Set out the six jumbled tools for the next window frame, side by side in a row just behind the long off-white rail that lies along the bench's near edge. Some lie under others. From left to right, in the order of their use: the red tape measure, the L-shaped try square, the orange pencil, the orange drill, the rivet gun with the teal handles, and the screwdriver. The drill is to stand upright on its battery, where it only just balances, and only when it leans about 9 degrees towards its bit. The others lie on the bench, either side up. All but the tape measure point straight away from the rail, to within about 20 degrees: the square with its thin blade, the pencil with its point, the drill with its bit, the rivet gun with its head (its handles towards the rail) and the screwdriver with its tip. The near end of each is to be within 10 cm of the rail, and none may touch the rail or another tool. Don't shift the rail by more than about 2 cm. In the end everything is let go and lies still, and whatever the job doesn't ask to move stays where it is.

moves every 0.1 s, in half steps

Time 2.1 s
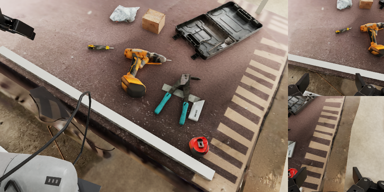C559 R636617303516587546595499468088e541562188 L415620370515588545595499470088e429561222

L522512494
L545524486497498501500
L586544473495494502500
L619558463495490502500
L644570455495486502500
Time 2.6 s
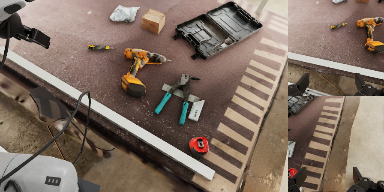C559 R636617303516587546595499468088e541562188 L427627367513591540596499471088e431562221

L656576450495484502500
L661580445495482502500
L663580446493480501500
L663580446493480501500
L662580448491478500500
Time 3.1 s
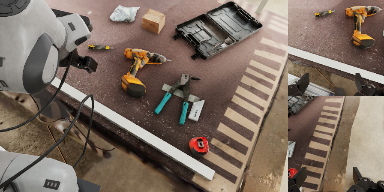C559 R636617303516587546595499468088e541562188 L457643357506594534598501480088e434564218

L662582451489478499500
L663584454487478499500
L665586455485478498500
L668588457482478499500
L675586458480478498500
